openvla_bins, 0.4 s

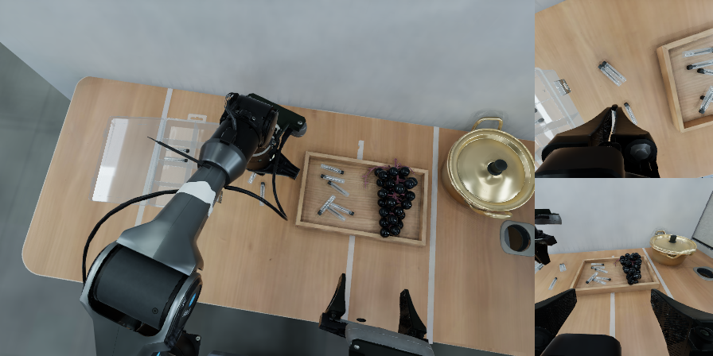R 174 183 591, 20 -76 62, 97 24 -2, 99. L -18 -25 709, 2 25 97, 89 44 -13, 8. Camera 750, 0 -27 -96

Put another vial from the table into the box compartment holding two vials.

128 128 128 128 128 128 255 96 119 129 128 143 183 4
